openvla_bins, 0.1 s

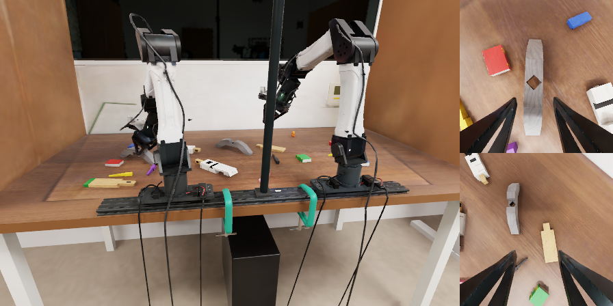R 166 -141 1025, -40 70 59, 61 -28 74, 62. L -340 -13 958, -47 70 54, 43 -35 83, 55. Camera 378, 0 -93 -36

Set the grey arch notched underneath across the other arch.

128 128 128 128 128 128 160 128 129 128 128 128 128 141
